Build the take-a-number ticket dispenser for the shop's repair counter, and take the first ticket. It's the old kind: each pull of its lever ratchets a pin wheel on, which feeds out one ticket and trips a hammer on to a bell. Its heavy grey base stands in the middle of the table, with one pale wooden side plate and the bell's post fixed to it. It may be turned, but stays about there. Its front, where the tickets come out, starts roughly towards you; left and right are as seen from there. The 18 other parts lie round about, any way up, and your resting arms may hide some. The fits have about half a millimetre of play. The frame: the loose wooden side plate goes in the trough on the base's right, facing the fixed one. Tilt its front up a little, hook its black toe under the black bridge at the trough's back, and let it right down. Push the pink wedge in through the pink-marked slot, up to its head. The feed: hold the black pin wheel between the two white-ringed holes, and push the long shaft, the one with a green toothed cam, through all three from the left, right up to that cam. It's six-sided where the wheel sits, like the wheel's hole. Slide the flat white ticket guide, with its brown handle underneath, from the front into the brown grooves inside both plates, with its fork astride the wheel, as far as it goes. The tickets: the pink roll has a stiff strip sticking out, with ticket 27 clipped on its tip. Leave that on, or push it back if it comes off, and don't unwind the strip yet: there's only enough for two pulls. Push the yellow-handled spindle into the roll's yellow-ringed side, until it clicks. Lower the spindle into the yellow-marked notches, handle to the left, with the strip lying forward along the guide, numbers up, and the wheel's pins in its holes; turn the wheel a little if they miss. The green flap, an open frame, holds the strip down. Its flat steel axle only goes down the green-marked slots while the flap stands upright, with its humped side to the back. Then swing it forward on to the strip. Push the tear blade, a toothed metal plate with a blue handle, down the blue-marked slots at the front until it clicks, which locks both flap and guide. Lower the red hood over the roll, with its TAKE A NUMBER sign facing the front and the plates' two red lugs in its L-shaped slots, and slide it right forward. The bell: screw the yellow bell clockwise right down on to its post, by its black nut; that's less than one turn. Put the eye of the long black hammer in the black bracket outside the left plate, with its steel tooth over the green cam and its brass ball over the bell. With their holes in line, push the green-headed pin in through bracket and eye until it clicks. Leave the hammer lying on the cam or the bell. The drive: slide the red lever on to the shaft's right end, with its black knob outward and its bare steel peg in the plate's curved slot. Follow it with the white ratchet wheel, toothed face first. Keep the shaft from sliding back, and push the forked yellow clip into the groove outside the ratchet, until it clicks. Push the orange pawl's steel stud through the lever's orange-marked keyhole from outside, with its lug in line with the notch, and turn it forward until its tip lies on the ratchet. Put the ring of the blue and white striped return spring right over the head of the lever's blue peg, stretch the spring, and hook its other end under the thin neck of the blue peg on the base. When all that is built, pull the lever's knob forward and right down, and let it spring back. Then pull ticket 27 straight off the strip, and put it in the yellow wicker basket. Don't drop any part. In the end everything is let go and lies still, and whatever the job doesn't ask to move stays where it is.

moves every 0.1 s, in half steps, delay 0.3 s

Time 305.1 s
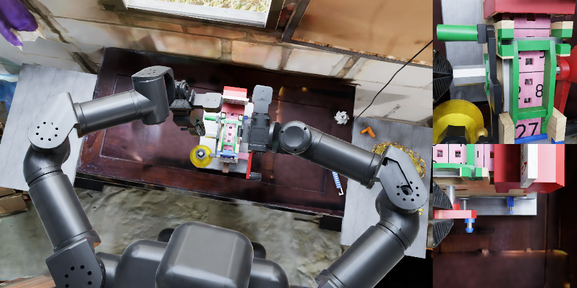C579 R530799312502599517599501488010e599717260 L490811317530591470480476405000e409720292

R492500502
R490500502e491490508
R490500500e491488508
hold
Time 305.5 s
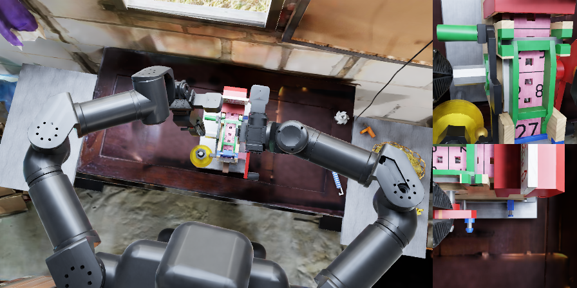C579 R528799313502599517599500488010e598717261 L490811317530591470480476405000e409720292

hold
hold
hold
R496500501
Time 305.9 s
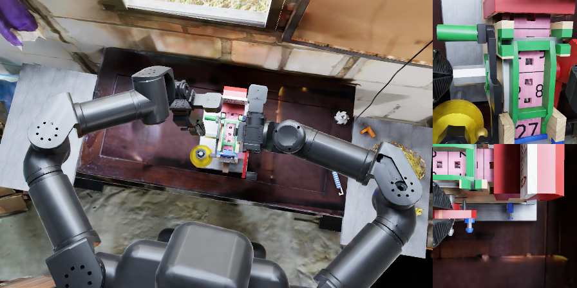C579 R527799313502599517599501487010e597716262 L490811317530591470480476405000e409720292

R492500502
R494500501
R494500501
R492500502
R492500502
